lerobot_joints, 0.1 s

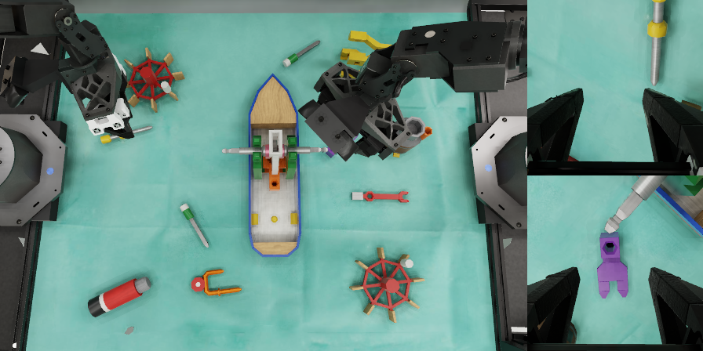R joints -16 2 31 15 50 -66, 51 -123 94, -17 19 -97, 75 66 0, 48. L joints 38 -8 47 -24 62 -145, 75 247 81, -37 -10 -92, 88 27 -39, 43. Camera -133 2 687, 19 1 -98, 1 -100 -1
{"right_j1.pos": -15.7, "right_j2.pos": 2.4, "right_j3.pos": 31.4, "right_j4.pos": 15.1, "right_j5.pos": 49.8, "right_j6.pos": -65.6, "right_grip.pos": 75, "left_j1.pos": 37.6, "left_j2.pos": -7.9, "left_j3.pos": 47.4, "left_j4.pos": -24.5, "left_j5.pos": 61.6, "left_j6.pos": -145.3, "left_grip.pos": 67}

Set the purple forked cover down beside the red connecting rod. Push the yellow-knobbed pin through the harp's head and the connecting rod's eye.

{"right_j1.pos": -16.5, "right_j2.pos": 4.6, "right_j3.pos": 33.8, "right_j4.pos": 17.0, "right_j5.pos": 46.9, "right_j6.pos": -71.2, "right_grip.pos": 73, "left_j1.pos": 41.3, "left_j2.pos": -9.8, "left_j3.pos": 51.1, "left_j4.pos": -21.8, "left_j5.pos": 61.6, "left_j6.pos": -143.8, "left_grip.pos": 69}
